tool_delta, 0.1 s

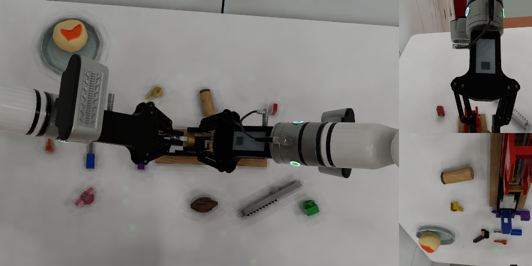R -5 770 152, -82 56 14, -9 11 -99, 22. L -37 765 154, 76 65 0, -9 11 -99, 7. Camera 910, 0 98 21, 100 0 0

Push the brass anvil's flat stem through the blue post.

R500500499500500499491 L500500500500500500513
